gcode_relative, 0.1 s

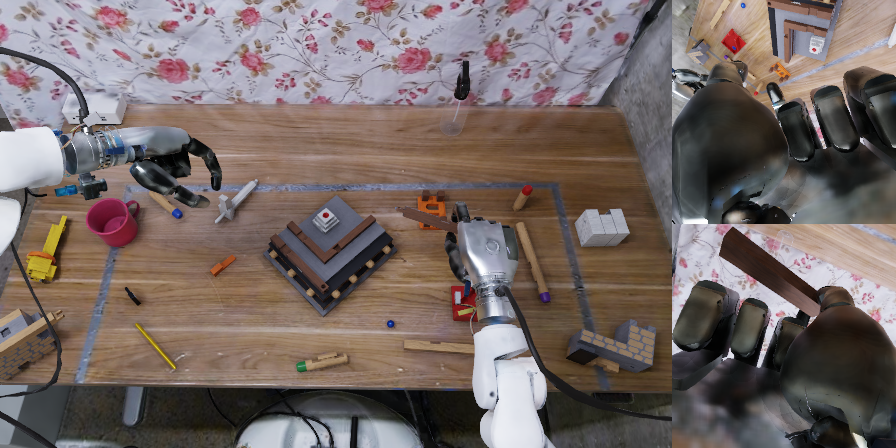R 548 -206 256, 66 24 -71, -75 30 -59, 15, tips 4 -159 236, 4 -183 238, 9 -150 145, 31 -152 139, 49 -153 126. L 530 193 376, -36 -61 -71, 93 -16 -33, 28, tips -32 153 225, -32 192 224, -17 159 128, 3 163 122, 21 171 111. Camera 109 -12 1041, 49 1 -87, 2 -100 0

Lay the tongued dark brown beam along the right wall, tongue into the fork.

T1 G91 G1 X0.1 Y7.5 Z1.7 A0.0 B-0.2 C0.4 S0.0
T2 G91 G1 X1.8 Y-3.4 Z2.7 A0.5 B0.1 C-0.2 S28.1
